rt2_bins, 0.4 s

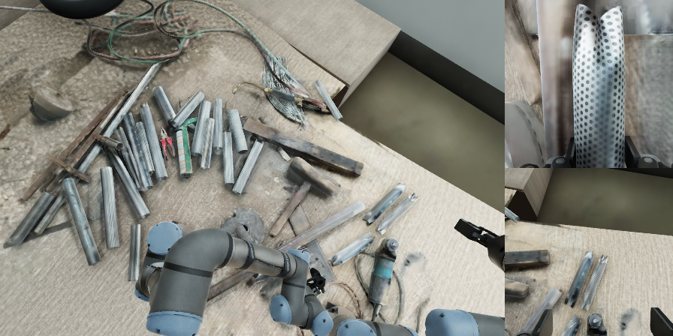R 373 -421 545, 52 1 -86, -1 -100 -1, 87. L 112 -73 30, 38 51 -77, -44 -63 -64, 45. Camera 52 37 1258, 29 14 -95, 45 -90 0

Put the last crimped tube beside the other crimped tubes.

0 128 128 128 128 128 128 1 127 116 175 108 142 128 241
